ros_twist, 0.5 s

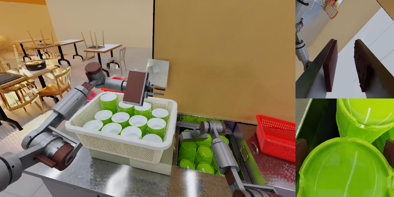R 748 -283 13, 50 3 -87, 5 -100 0, 84. L 594 -64 473, -25 -97 -5, 62 -19 76, 18. Base. Camera 53 3 751, 87 -1 -50, -1 -100 0

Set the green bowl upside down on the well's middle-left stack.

right_twist: {linear: {x: 0.000, y: 0.000, z: 0.000}, angular: {x: 0.00, y: 0.00, z: 0.00}}
right_gripper: {position: 0.084}
left_twist: {linear: {x: 0.000, y: 0.000, z: 0.000}, angular: {x: 0.00, y: 0.00, z: 0.00}}
left_gripper: {position: 0.017}
cmd_vel: {linear: {x: 0.000, y: 0.000}, angular: {z: 0.000}}
